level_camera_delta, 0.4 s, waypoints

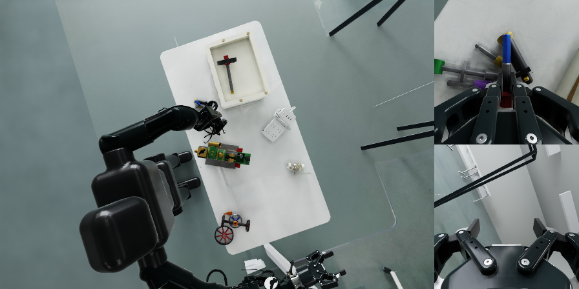R 463 974 -406, 88 -12 45, 7 -92 -38, 88. L -71 1379 253, -20 90 39, 66 -17 73, 14. Camera 1414, 0 100 4, 100 0 0

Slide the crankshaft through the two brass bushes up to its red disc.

L500489498500500500486
